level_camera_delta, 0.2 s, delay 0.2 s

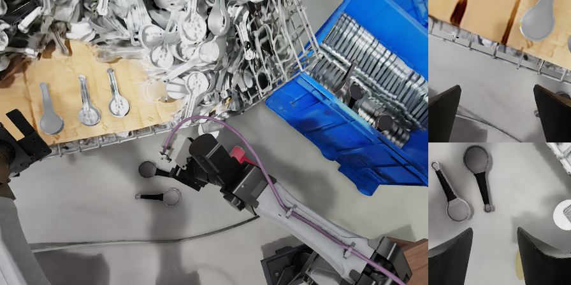R 62 700 62, -55 80 24, 42 2 91, 52. L -305 623 75, -30 86 41, 81 1 58, 87. Camera 873, 19 97 18, 98 -19 0

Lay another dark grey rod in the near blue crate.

R462561493500486500499 L500500500500500500501
